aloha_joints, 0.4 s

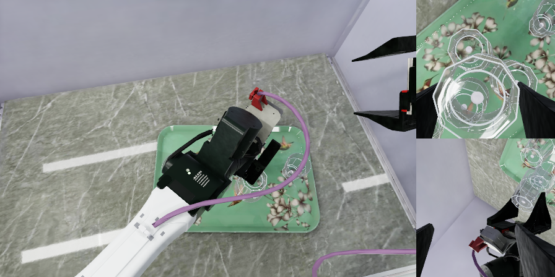R joints -19 99 129 -88 -25 76, 367 -317 371, 58 25 -78, -81 3 -59, 86. L joints -51 118 109 -30 0 0, 360 -126 189, 49 -59 -65, -77 -63 -1, 72. Camera 153 2 743, 41 -9 -91, -20 -98 1
[-0.888, 2.065, 1.899, -0.526, 0.003, 0.008, 0.84, -0.328, 1.736, 2.255, -1.537, -0.437, 1.321, 0.99]

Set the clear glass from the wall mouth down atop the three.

[-0.891, 2.067, 1.804, -0.427, -0.003, 0.011, 0.37, -0.328, 1.736, 2.255, -1.537, -0.437, 1.321, 1.00]
